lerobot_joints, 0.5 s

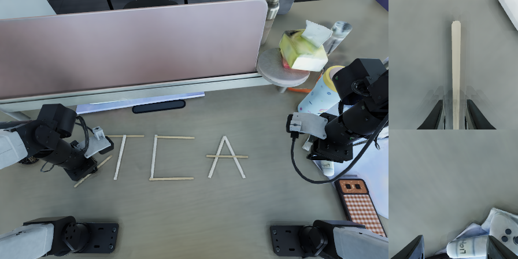R joints -1 79 62 -73 0 -70, 220 -314 124, -1 0 -100, 93 -36 -1, 49. L joints 4 78 37 -49 0 46, 188 325 22, 0 1 -100, -67 -74 -1, 19. Camera 60 -3 554, 44 1 -90, 1 -100 -1
{"right_j1.pos": -0.8, "right_j2.pos": 79.2, "right_j3.pos": 62.3, "right_j4.pos": -73.5, "right_j5.pos": 0.2, "right_j6.pos": -69.7, "right_grip.pos": 50, "left_j1.pos": 3.9, "left_j2.pos": 77.7, "left_j3.pos": 37.0, "left_j4.pos": -49.4, "left_j5.pos": -0.4, "left_j6.pos": 46.0, "left_grip.pos": 19}

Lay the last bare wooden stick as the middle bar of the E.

{"right_j1.pos": -0.8, "right_j2.pos": 79.2, "right_j3.pos": 62.3, "right_j4.pos": -73.5, "right_j5.pos": 0.2, "right_j6.pos": -69.7, "right_grip.pos": 50, "left_j1.pos": 3.8, "left_j2.pos": 79.3, "left_j3.pos": 35.1, "left_j4.pos": -46.6, "left_j5.pos": -0.6, "left_j6.pos": 45.9, "left_grip.pos": 17}
